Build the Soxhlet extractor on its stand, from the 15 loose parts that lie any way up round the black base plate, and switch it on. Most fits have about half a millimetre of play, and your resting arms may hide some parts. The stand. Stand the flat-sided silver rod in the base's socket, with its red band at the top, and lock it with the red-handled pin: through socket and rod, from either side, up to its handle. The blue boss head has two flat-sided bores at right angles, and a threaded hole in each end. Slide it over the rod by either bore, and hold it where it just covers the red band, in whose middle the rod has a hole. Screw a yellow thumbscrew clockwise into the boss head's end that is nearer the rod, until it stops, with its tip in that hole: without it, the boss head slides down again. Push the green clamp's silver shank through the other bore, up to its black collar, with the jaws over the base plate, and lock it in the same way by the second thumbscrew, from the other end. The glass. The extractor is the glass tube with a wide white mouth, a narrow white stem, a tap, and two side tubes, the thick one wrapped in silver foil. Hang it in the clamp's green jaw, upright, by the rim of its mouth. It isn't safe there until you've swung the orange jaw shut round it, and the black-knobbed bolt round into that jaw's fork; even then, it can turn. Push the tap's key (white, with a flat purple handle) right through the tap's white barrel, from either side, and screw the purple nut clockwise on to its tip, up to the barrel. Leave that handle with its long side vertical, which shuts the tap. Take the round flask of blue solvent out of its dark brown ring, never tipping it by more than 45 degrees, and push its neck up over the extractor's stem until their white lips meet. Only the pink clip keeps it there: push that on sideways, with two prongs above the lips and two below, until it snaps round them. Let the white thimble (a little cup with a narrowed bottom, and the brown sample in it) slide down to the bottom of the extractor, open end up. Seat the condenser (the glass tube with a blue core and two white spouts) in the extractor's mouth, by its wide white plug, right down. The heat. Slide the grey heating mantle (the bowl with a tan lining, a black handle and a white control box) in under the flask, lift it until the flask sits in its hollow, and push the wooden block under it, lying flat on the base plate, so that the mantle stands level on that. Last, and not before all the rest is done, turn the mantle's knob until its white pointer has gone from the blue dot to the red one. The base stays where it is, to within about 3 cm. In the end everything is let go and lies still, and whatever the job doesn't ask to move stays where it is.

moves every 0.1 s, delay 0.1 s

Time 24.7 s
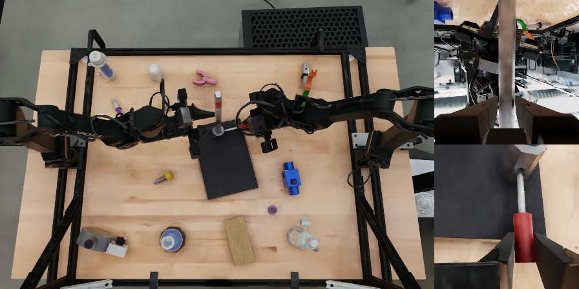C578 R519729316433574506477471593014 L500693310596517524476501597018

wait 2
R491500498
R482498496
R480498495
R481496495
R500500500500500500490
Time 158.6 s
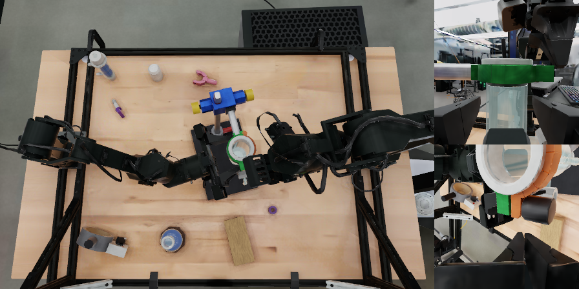C578 R519659268446583486580556524000 L514668284593476528529501404060

R506507489507493495500 L491504497
R507508490507492496500 L488503496
R506509491507492496500 L487504497
R506510491508492496500 L487505497
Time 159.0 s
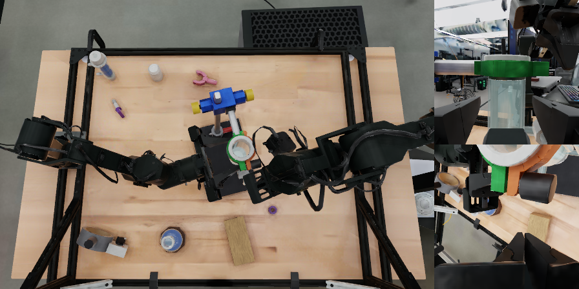C578 R522662264453588490580547538000 L510670283593476528529500404060

R507510491508492496500 L486504497
R507509493507492496500 L486504498
R507510493507491496500 L487503501502499503500
R507510493508490496500 L487504504504498506500
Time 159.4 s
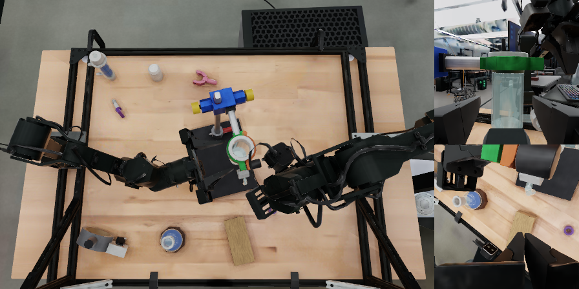C578 R525666261459591494577538551000 L504671282593477528529501404060

R508511493508490496500 L488505505504497506500
R508511494507490496500 L489506506504497507500
R508511494507489496500 L489507507505497508500
R507511494507489496500 L489508507506497509500
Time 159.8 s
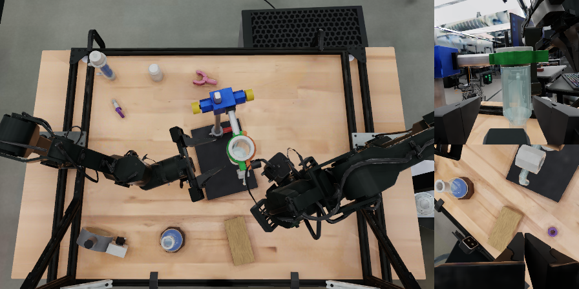C578 R528670258465594497570528566000 L500673284594484531533510406060

R507511494507489496500 L491508507507497510500
R508512495507489496500 L491508508507498510500
R508512496506487496500 L491510507507498511500
R507512496506487496500 L491511507508498511500
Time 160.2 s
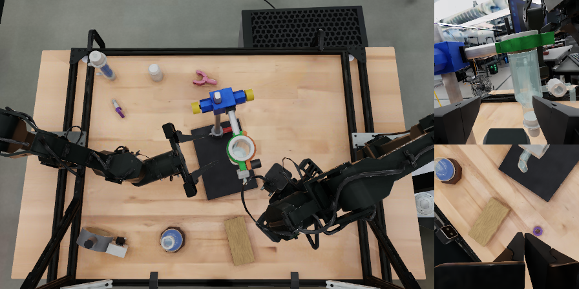C578 R531675256470595501559518578000 L496676287594494533534523409060

R506512497505487497500 L492511507509498512500
R507513496504487497500 L492511507509498513500
R507514497504487496500 L492511507509498513500
R506512496503486497500 L491511507509498514500
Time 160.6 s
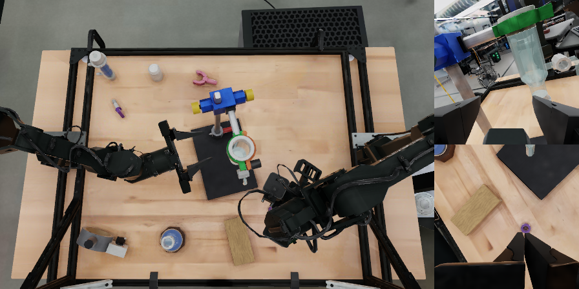C578 R534680256475597502545510589000 L493680290593506535530540413060

R505512497502486497500 L491511506510499514500
R505513497502486498500 L490511506510500515500
R505513498501487498500 L490509506510500514500
R505513498501487498500 L489508505510500515500
